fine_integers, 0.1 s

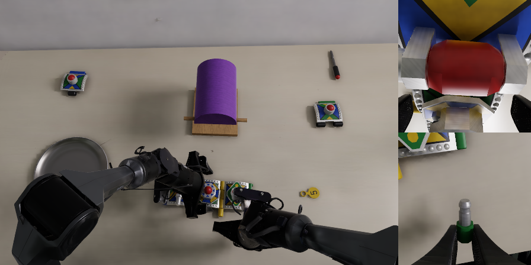R 118 -91 50, 0 0 -100, -21 -98 0, 14. L 241 3 26, -1 -50 -87, 100 -1 -1, 94. Camera 10 -1 872, 43 3 -90, 1 -100 -3
11789,-9146,5028,31221,-3389,-36,1400,24102,288,2577,19389,19296,-5248,9431

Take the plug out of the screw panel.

11798,-9130,5033,31224,-3389,-34,0,24225,1254,4546,19445,19194,-5228,9582
